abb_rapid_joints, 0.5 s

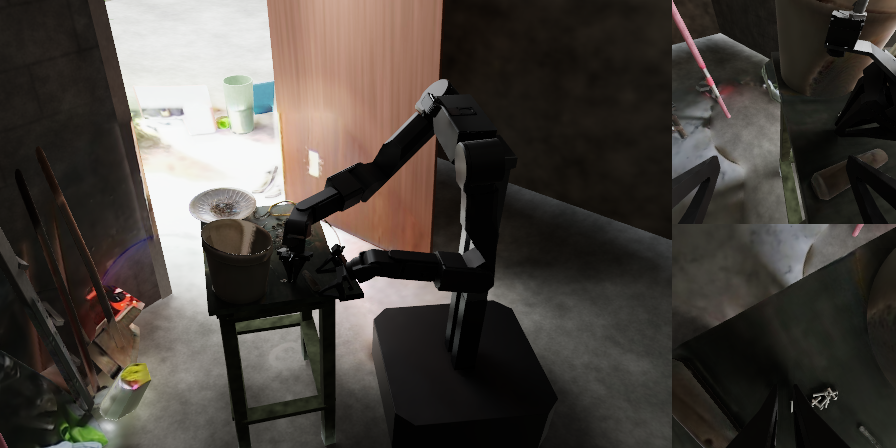R joints -47 -10 39 -41 -18 36 57, 528 125 15, 16 42 -89, 93 -36 0, 11. L joints -4 -4 1 104 6 -1 -33, 445 216 74, 93 -3 -38, -3 -100 2, 99. Camera 542 1570 1211, -9 -82 -56, -99 11 0
T_ROB_R: MoveAbsJ [-47.1,-9.6,39.2,-40.7,-18.4,36.4,57.0], vmax, fine, tool0;
T_ROB_R: g_MoveTo 11.4;
T_ROB_L: MoveAbsJ [-3.8,-4.1,0.6,104.4,5.8,-0.9,-32.7], vmax, fine, tool0;
T_ROB_L: g_MoveTo 99.0;

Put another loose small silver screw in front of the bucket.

T_ROB_R: MoveAbsJ [-45.4,-7.2,38.6,-47.2,-20.9,36.2,61.9], vmax, fine, tool0;
T_ROB_R: g_MoveTo 12.9;
